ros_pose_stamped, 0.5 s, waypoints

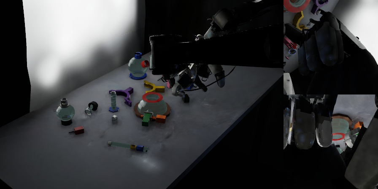R 312 -107 87, -50 45 -74, -83 -2 55, 55, tips 42 114 70, 45 34 77, 27 74 5, 40 74 -9, 51 73 -27. L 377 22 116, 16 -46 -87, 98 18 8, 14, tips 36 -93 67, 35 -52 68, 12 -75 5, 24 -76 -10, 38 -77 -26. Camera -248 942 737, 56 -66 -51, -76 -65 0
right_pose: {position: {x: 0.3118, y: -0.1073, z: 0.0870}, orientation: {x: 0.617, y: -0.699, z: -0.361, w: 0.040}}
right_gripper: {position: 0.0555}
right_thumb: {thumb_x: 0.0421, thumb_y: 0.1139, thumb_z: 0.0702}
right_index: {index_x: 0.0451, index_y: 0.0336, index_z: 0.0767}
right_middle: {middle_x: 0.0269, middle_y: 0.0744, middle_z: 0.0045}
right_ring: {ring_x: 0.0403, ring_y: 0.0743, ring_z: -0.0089}
right_little: {little_x: 0.0513, little_y: 0.0729, little_z: -0.0271}
left_pose: {position: {x: 0.3771, y: 0.0218, z: 0.1158}, orientation: {x: 0.629, y: 0.735, z: -0.130, w: 0.217}}
left_gripper: {position: 0.0138}
left_thumb: {thumb_x: 0.0360, thumb_y: -0.0925, thumb_z: 0.0670}
left_index: {index_x: 0.0346, index_y: -0.0515, index_z: 0.0684}
left_middle: {middle_x: 0.0123, middle_y: -0.0746, middle_z: 0.0049}
left_ring: {ring_x: 0.0242, ring_y: -0.0764, ring_z: -0.0097}
left_little: {little_x: 0.0379, little_y: -0.0775, little_z: -0.0259}

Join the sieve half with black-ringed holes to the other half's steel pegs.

right_pose: {position: {x: 0.3116, y: -0.1073, z: 0.0870}, orientation: {x: 0.616, y: -0.699, z: -0.361, w: 0.040}}
right_gripper: {position: 0.0606}
left_pose: {position: {x: 0.4441, y: 0.0353, z: 0.1565}, orientation: {x: 0.441, y: 0.750, z: -0.210, w: 0.445}}
left_gripper: {position: 0.0000}
left_thumb: {thumb_x: 0.0359, thumb_y: -0.0929, thumb_z: 0.0671}
